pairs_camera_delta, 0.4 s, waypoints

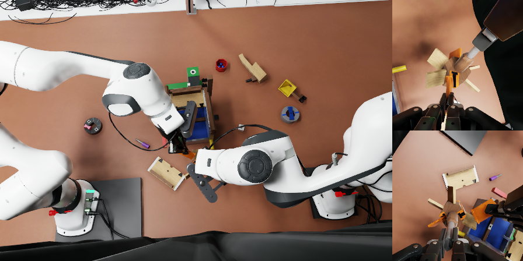R 39 117 882, -24 13 96, -57 -82 -3, 13. L -39 71 932, 33 64 69, -19 76 -62, 6. Camera 1171, -1 -35 -94

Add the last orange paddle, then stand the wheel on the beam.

R: position x=-5 y=-4 z=+0 rotation rx=+0.6 ry=-0.1 rz=-0.2 grip=-13 | L: position x=+13 y=+1 z=-8 rotation rx=-0.8 ry=+2.4 rz=+1.5 grip=-6
